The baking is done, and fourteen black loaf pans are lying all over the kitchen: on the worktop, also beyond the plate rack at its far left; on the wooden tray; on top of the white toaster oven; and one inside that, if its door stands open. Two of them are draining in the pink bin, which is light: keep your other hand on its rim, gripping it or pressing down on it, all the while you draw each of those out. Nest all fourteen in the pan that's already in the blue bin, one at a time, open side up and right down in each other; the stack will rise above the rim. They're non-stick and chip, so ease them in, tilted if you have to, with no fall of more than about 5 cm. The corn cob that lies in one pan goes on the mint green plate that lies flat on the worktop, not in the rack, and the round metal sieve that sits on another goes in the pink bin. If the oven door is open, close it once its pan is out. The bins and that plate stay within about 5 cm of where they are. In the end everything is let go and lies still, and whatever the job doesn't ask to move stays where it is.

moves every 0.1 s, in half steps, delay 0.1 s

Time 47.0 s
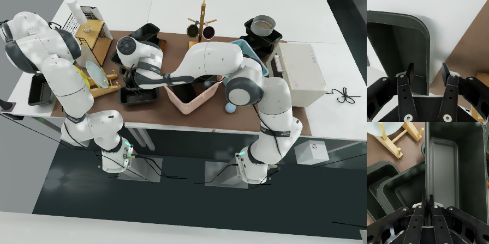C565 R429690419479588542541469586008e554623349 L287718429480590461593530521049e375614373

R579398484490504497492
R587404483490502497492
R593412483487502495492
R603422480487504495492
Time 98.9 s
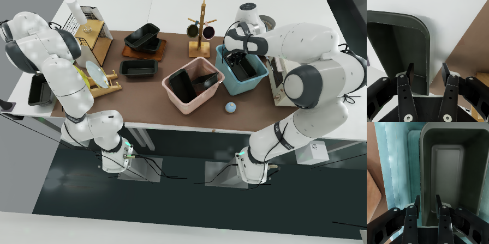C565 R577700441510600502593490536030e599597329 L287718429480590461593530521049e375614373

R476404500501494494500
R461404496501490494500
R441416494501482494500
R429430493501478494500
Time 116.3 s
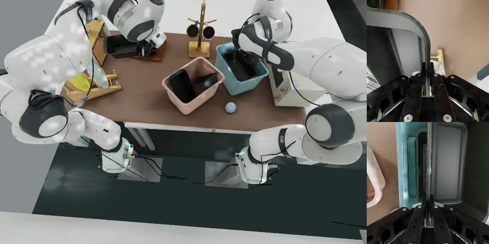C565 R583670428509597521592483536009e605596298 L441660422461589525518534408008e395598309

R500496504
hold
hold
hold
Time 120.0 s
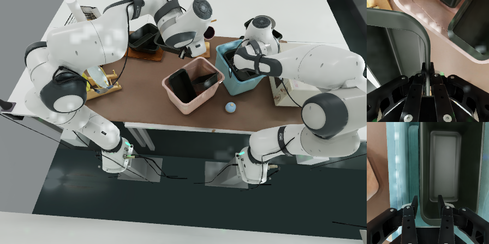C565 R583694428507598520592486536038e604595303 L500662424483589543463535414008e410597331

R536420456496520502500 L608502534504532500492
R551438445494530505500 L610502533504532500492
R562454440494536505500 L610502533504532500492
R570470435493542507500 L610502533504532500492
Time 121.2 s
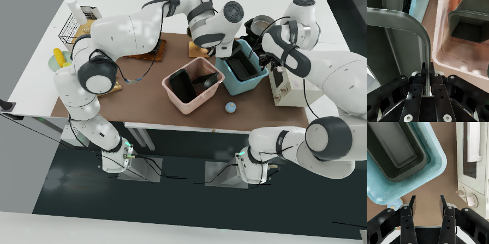C565 R613676407507600503598494480044e604599285 L543664428504588547430536438008e429606352

R564482433497544512500 L616522531506532497492
R564482435497546512500 L615524529506532497492
R564480435497546512500 L615524529506532497492
R541488452499532510500 L587518526504522498492
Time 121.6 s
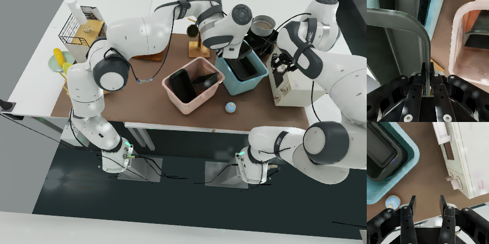C565 R623673399504600500592497461044e603600282 L555667429510588546423536448008e436612357

R517494468501518508500 L581516526504520496492
R498500482500508504500 L575512527506520495492
R489504487 L573510525506520497492
R489504489 L558506522506516497492
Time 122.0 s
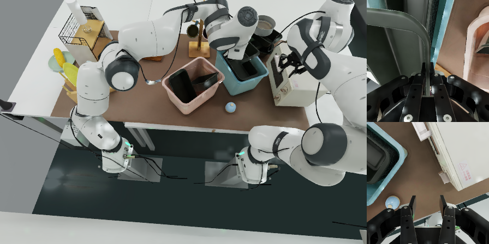C565 R628671396501600499588499452044e602601280 L565670430514588545418536455008e442618361

R489504489 L554506521506514497492
R491504491 L548506521506512497492
R491504491 L544506520506512497492
R493504493 L540506520506510497492
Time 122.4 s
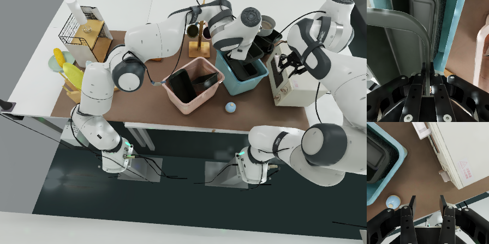C565 R627671395500600499587499451044e602601279 L571672431518588544416536461008e446622362

R493506495 L538506518506510497492
R496506496 L536504519506510497492
R498504498 L536504519506510497492
L536504519506510497492
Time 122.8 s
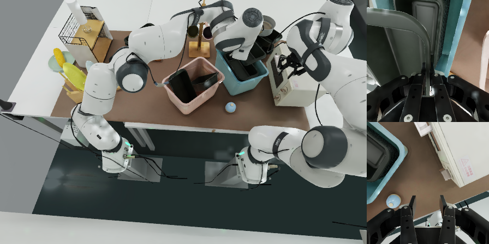C565 R626671394500600499587499451044e602602278 L574673431519588543415537463008e449625363

R502502504 L532502517506508497492
R502500504 L526502518506506497492
R503500506 L520500516506504497492
R503500506 L516500517506502497492
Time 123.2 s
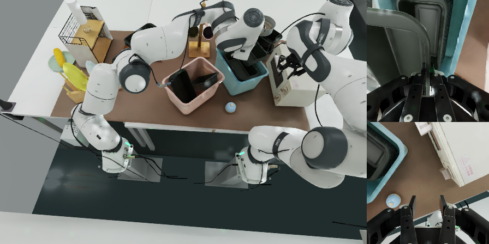C565 R626672394500600499587499451044e602602278 L577673431520588543414537465008e450627364

R503500506 L514498517506502499492
R503500506 L514498515506502499492
R502500504 L513500513
R502502504 L509504507
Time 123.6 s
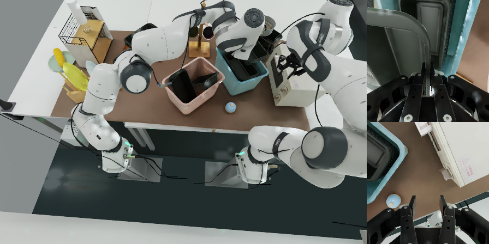C565 R626671394500600499587500451044e602602278 L577673433521587544414538466008e451628364

L504502504
hold
hold
hold
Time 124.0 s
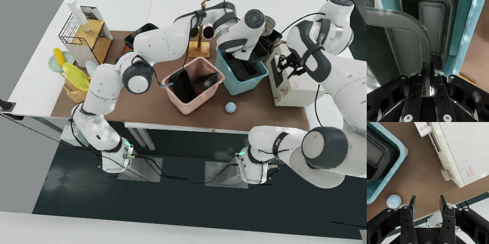C565 R626671394500600500587500451044e602602278 L579673434521587544414538467008e452629364

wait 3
L498528498498502502492
L498556498497502506492
L498582498497502508492
L498598498497502508492
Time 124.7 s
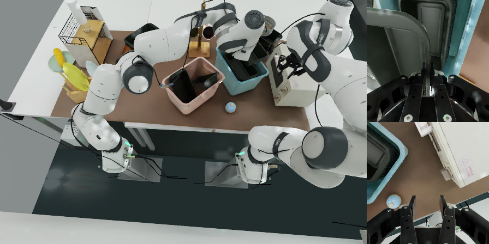C565 R626672394500600500587500451044e602602278 L579678433520588543413536467008e453631365

L500596500497502506492
L498588500
L496568502498498504492
L494554503
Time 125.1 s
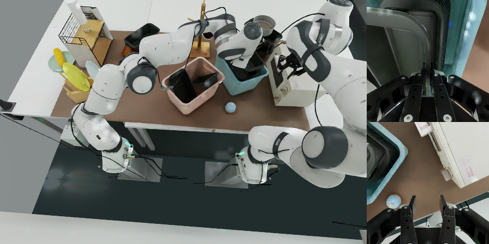C565 R626672394500600499587500451044e602602278 L579690433518589541411532468008e454634366

L494538503
L494530501
L494524501
L494524501
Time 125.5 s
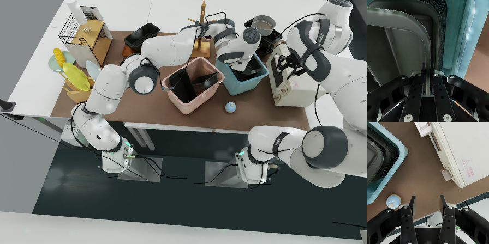C565 R626672394500600499587500451044e602602278 L579695433516590540410531468008e455635367

L494520501502496498522
L494516501502496498522
L494514501502496498522
L492514501502496500510
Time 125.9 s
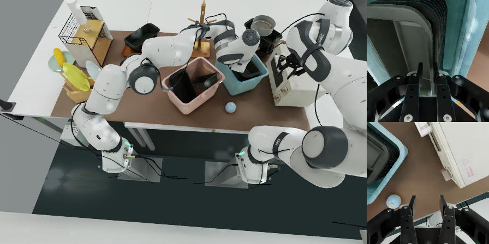C565 R626672394500600499587500451044e602602278 L580696433517590541410531469030e455635367

L487492491
L482468482
L477440472500494500500
L470422465498492500500
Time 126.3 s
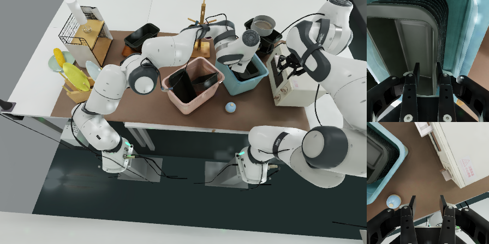C565 R626672394500600499587500451044e602602278 L580695433518589542411533468030e455635367

L457416454492486503500
L448420445488482503500
L440428438482474502500
L433438434480468498500
